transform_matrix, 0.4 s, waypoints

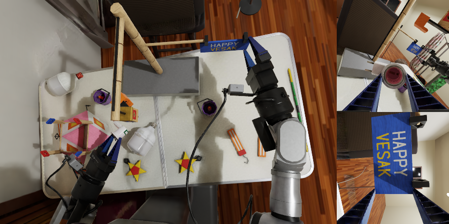R 560 -328 271, 93 37 -10, 11 -2 99, 74. L 276 109 250, 90 -44 0, -36 -73 58, 46. Camera 284 -201 903, 11 19 -98, 0 -98 -19
right matrix: -0.363 0.109 0.925 0.560 0.930 -0.017 0.367 -0.328 0.056 0.994 -0.095 0.271; gripper: 0.074
left matrix: 0.259 -0.362 0.896 0.276 0.519 -0.730 -0.445 0.109 0.815 0.580 -0.001 0.250; gripper: 0.046

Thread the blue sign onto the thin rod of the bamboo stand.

right matrix: -0.365 0.110 0.924 0.559 0.929 -0.017 0.369 -0.320 0.056 0.994 -0.096 0.270; gripper: 0.033
left matrix: 0.259 -0.362 0.895 0.276 0.519 -0.730 -0.445 0.108 0.815 0.580 -0.001 0.250; gripper: 0.001
